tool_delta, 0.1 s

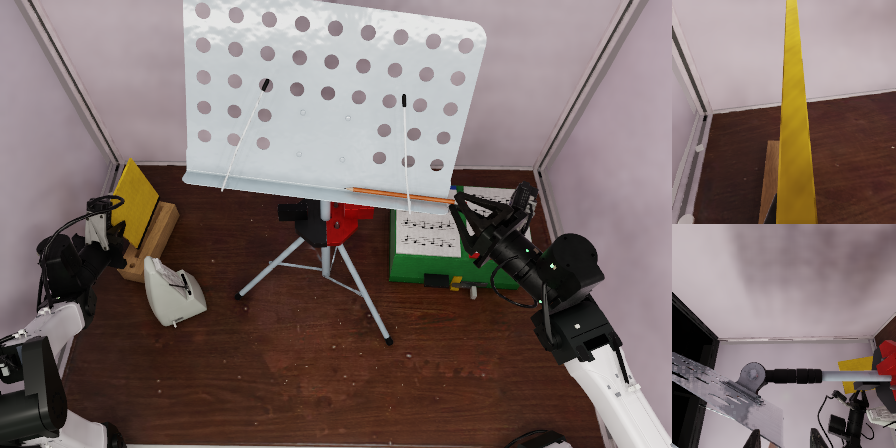R 199 658 448, -65 -6 76, -7 100 3, 28. L -452 943 581, 21 29 93, 97 2 -23, 5. Camera 1113, 1 85 53, 100 -1 0

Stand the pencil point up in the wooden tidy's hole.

R497490499503501499497 L486503500500498499495
